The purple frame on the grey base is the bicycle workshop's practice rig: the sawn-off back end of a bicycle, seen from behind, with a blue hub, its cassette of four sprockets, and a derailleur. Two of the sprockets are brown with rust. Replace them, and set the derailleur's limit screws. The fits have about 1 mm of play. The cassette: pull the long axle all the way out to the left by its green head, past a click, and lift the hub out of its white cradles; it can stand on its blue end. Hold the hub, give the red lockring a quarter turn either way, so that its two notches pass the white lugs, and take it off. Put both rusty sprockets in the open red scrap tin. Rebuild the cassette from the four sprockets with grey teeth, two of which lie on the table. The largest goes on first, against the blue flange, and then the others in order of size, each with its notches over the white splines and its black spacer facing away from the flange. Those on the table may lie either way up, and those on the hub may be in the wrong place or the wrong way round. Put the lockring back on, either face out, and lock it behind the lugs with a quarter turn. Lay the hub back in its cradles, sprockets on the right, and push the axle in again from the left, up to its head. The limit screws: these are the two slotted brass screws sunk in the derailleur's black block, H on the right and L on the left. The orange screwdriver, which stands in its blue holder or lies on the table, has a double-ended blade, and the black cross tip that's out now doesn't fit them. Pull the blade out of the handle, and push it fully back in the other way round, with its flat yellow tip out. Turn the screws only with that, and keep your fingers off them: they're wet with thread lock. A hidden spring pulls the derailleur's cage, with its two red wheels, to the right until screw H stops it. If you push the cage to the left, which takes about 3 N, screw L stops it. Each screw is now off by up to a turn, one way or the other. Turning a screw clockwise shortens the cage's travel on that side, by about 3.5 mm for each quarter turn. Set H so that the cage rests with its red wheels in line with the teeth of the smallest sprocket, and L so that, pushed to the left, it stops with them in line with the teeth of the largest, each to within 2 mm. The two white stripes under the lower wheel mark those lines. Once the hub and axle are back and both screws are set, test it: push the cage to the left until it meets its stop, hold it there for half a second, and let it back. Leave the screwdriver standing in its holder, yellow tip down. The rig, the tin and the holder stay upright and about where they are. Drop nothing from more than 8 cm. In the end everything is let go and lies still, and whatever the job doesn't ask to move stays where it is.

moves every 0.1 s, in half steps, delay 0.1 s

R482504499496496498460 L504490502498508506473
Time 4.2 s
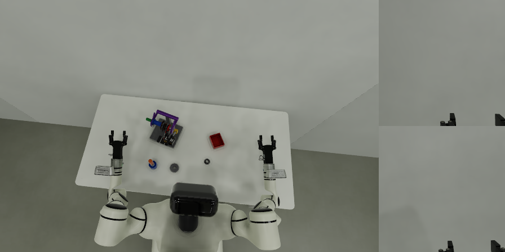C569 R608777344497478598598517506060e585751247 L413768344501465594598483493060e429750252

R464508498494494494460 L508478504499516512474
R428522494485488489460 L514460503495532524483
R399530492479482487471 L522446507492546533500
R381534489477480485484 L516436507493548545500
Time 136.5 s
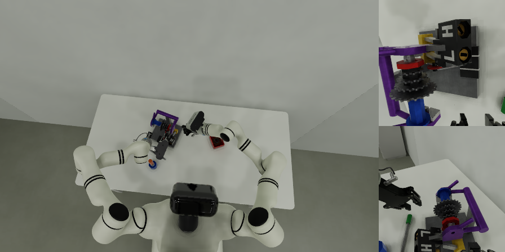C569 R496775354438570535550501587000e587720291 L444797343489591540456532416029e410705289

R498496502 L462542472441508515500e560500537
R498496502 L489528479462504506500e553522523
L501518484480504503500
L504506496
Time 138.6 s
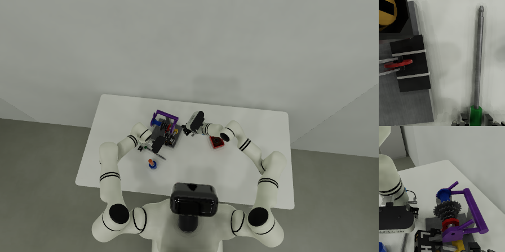C569 R496774354438570535550501587000e587720291 L436822340482598511451501413023e426714294

L500502500500500500483
L500504500500500500485
L500504500500500500485
L500504500500500500485
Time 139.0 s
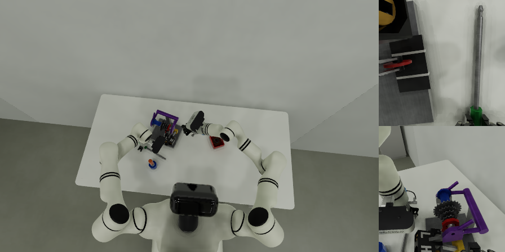C569 R496774354438570535550501587000e587720291 L436822340482598510451500413016e426714294

hold
hold
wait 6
L502490500
L502476500
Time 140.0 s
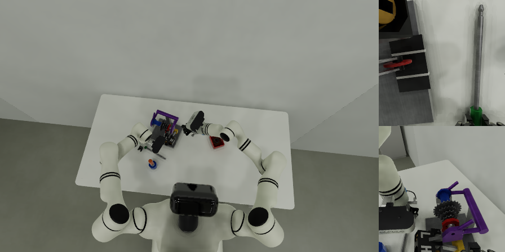C569 R496774354438570535550501587000e587720291 L437821340482598510451500413016e425713294

L489448513506500498490
L478428529512498495490
L449420555523494491490
L434420572531492484490
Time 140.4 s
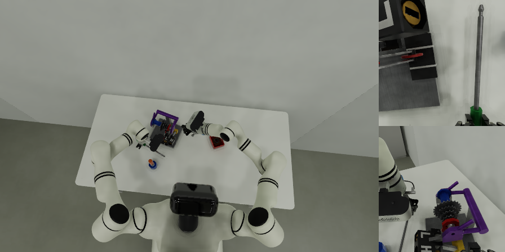C569 R496774354438570535550501587000e587720291 L434809345487597518452510413016e416707292

L417420583537488484490
L417422587539488482490
L417426587539490482490
L417426583539490482490e447500443
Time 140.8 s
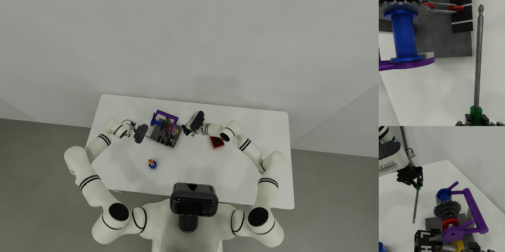C569 R496774354438570535550501587000e587720291 L420794363498590544460539417016e402701284

L424434578537488482490e461512452
L430448570533488482490
L461476556523492487490
L487498547515494489490
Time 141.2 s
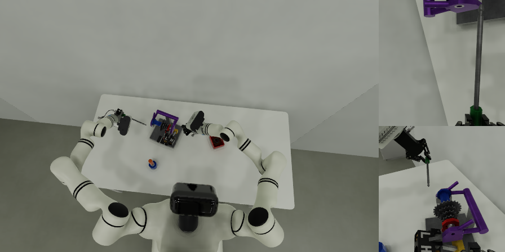C569 R496774354438570535550501587000e587720291 L406782378504577564471562427016e397703278

L516522531506500494490
L524530527
L527524520
L521516515
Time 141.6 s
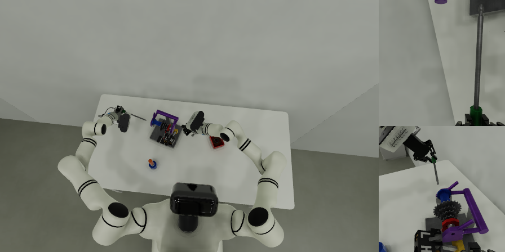C569 R496774354438570535550501587000e587720291 L409787383505575566472564428016e400708280

L510506507
L508500504
L504498504
L502498504
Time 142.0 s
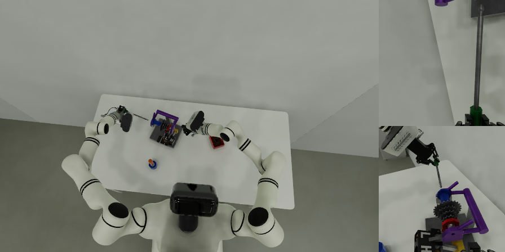C569 R496774354438570535550501587000e587720291 L410788384506575565472564428016e402709281

L502498504
L504496502
L502498502
hold
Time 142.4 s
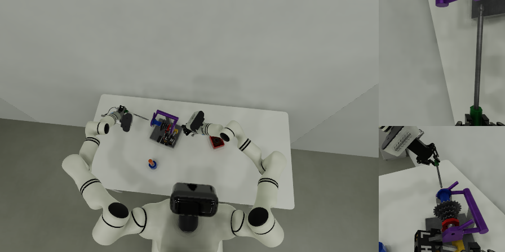C569 R496774354438570535550501587000e587720291 L410788384506575566472564429016e402709281

hold
hold
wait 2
R500502496501506490500 L504498500
R500502492501512482500 L506498498
